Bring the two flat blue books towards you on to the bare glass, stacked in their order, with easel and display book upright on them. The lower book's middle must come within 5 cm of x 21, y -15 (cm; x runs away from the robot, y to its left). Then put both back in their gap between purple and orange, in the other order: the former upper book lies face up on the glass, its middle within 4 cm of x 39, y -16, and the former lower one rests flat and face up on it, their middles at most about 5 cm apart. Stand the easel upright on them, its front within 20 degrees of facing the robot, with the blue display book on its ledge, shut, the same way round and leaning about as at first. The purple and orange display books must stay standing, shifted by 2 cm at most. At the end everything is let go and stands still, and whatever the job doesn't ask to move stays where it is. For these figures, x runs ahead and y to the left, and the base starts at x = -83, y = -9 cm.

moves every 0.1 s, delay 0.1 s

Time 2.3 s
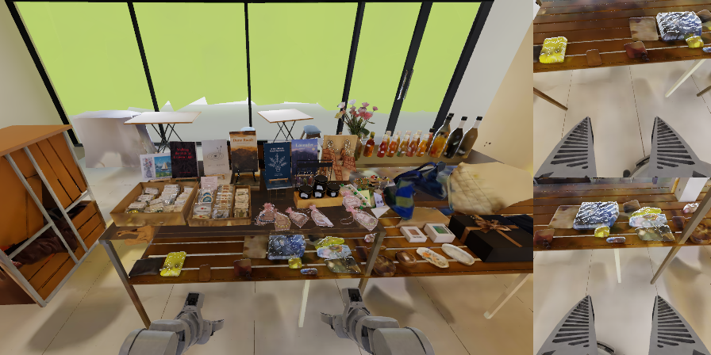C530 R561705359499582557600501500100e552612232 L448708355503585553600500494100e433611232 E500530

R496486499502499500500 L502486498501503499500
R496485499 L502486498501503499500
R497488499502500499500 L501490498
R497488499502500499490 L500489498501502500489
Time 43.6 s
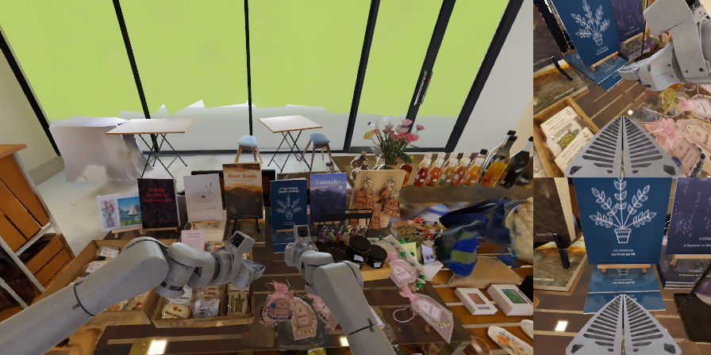C530 R525663400494562579600500507000e545608252 L498652364546571552575500434000e394576269 E500530

R503502514
R502501511
R501503506
R500507502
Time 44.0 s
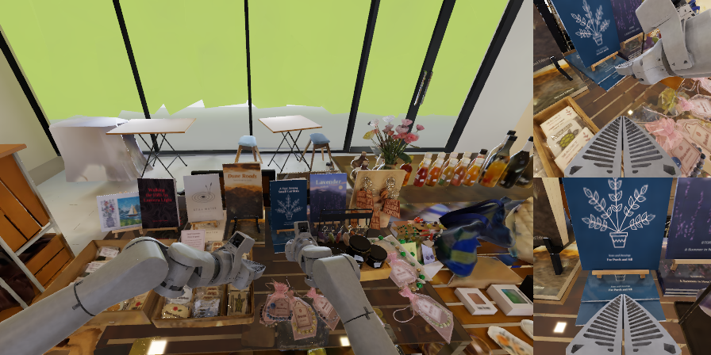C530 R526663404494562579600500507000e545607256 L498652364546571552575500434000e394576269 E500530

R500509499
R499509497
R499508495
R499508495
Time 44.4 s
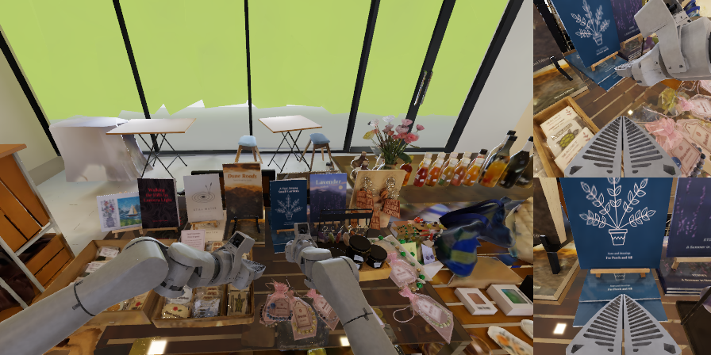C530 R526665405494561579600501507000e546607256 L498652364546571552575500434000e394576269 E500530

R499508494
R499508493
R498508490
R497507487
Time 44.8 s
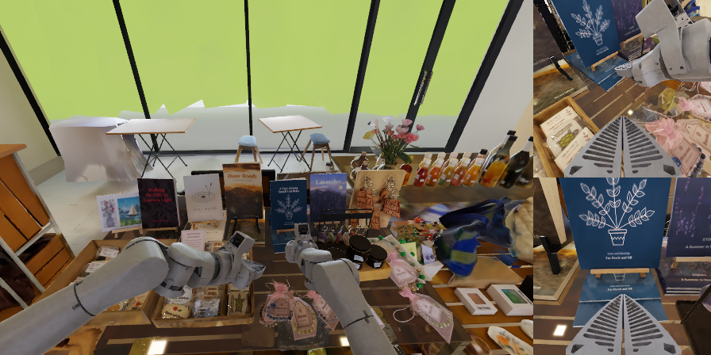C530 R526665405494560580600501506000e546608255 L498652364546571552575500434000e394576269 E500530

R496508483
R495508480
R496508483
R496508483
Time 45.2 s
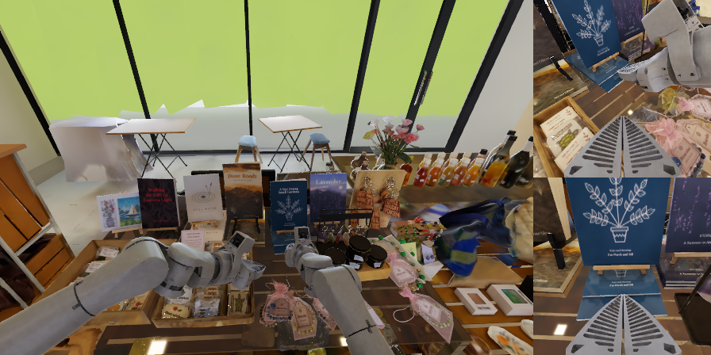C530 R525665401494560580600501506000e546608251 L498652364546571552575500434000e394576269 E500530

R496508482
R495508482
R496507484
R496508485
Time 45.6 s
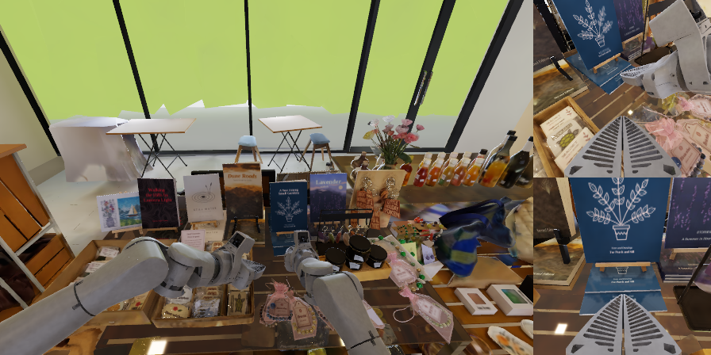C530 R524665396494560580600501506000e546609247 L498652364546571552575500434000e394576269 E500530

R496508485
R496508486
R497508488
R497508489
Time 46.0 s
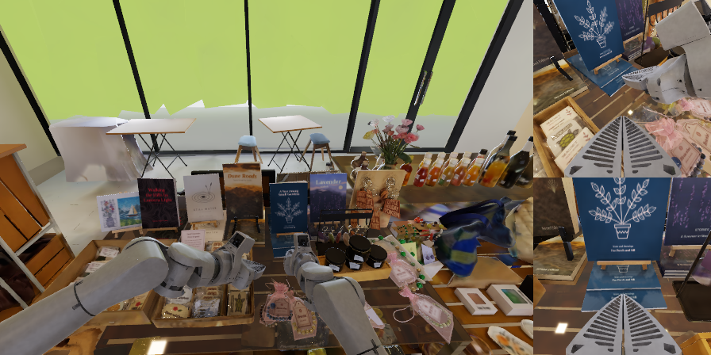C530 R524665393494560580600501506000e546609244 L498652364546571552575500434000e394576269 E500530

R496508488
R496507488
R496507490
R497504493
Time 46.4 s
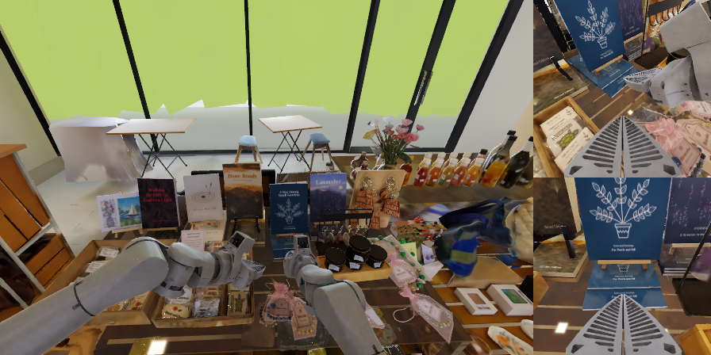C530 R524665391494560580600501506000e546609242 L498652364546571552575500434000e394576269 E500530

R498499495
R498496497
R498493500
R498494502
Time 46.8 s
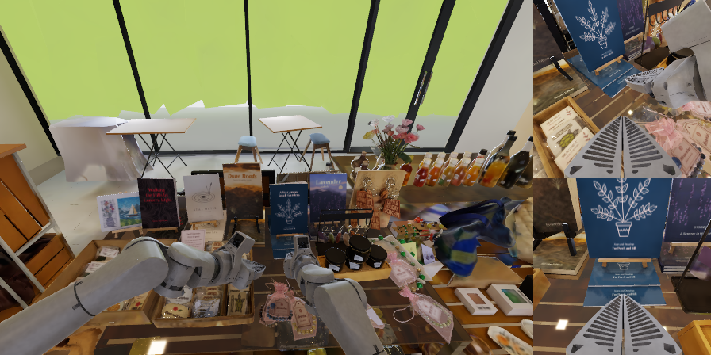C530 R524664390494562579600500507000e545609242 L498652364546571552575500434000e394576269 E500530

R498497501
hold
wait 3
R500499505500501500500
R502499511
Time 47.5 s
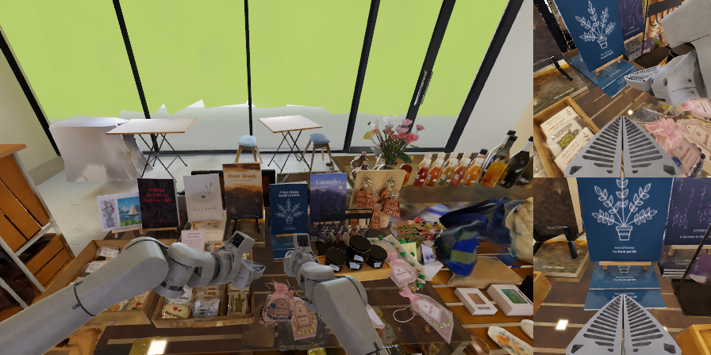C530 R523663391495561579600500507000e545609243 L498652364546571552575500434000e394576269 E500530

R503499513500502500500
R505501514
R504503514
R504502511
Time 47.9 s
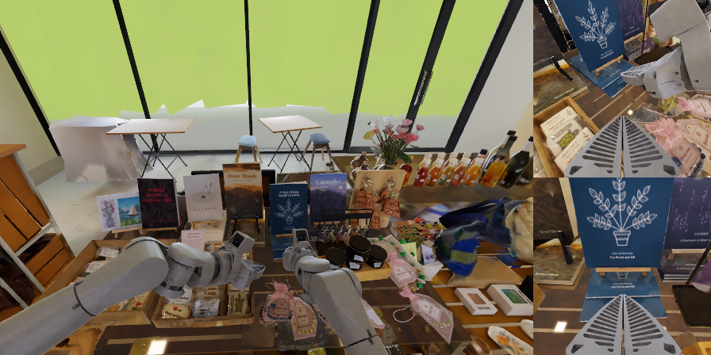C530 R524663396496562579600500505000e544608247 L498652364546571552575500434000e394576269 E500530

R501503505
R501506502
R501508499
R501509497
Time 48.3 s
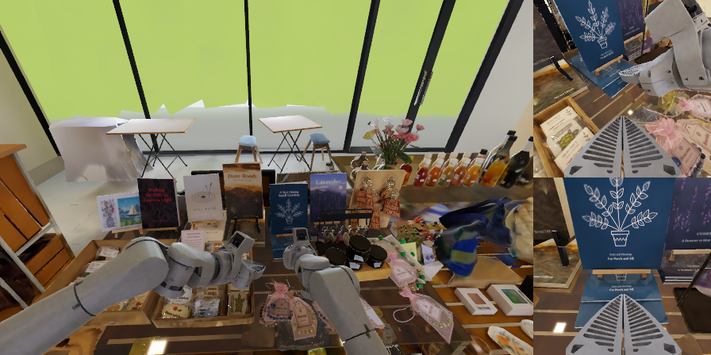C530 R524664398496561579600500505000e544608249 L498652364546572552575500434000e394576269 E500530

R501508496
R500508495
R500507495
R500507494
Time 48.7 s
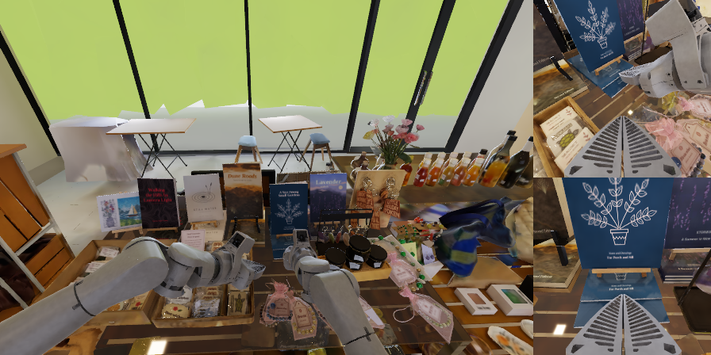C530 R524665398496560580600501504000e544608248 L498652364546572552575500434000e394576269 E500530

R499507490
R498507487
R497507483
R497507481
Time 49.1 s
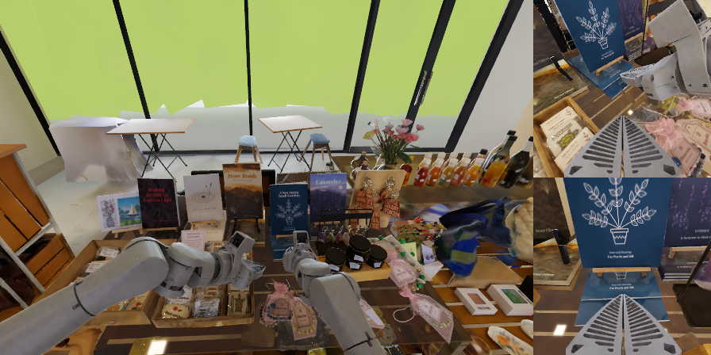C530 R524665396496560580600501504000e544608246 L498652364546571552575500434000e394576269 E500530

R497507480e505502485
R498507484
R497507485
R496507482
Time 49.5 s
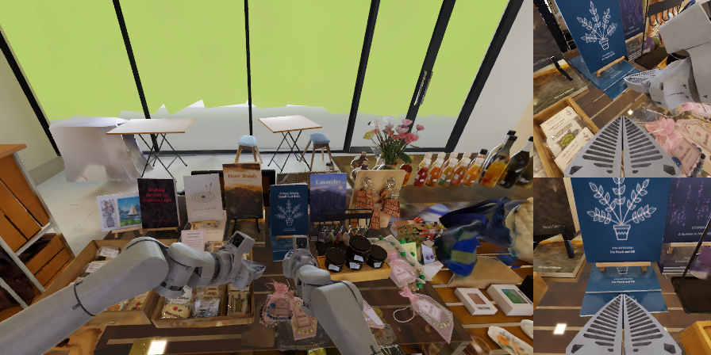C530 R524665391496560580600501504000e545609241 L498652364546572552575500434000e394576269 E500530

R495507481
R497507484
R497507485
R497507485
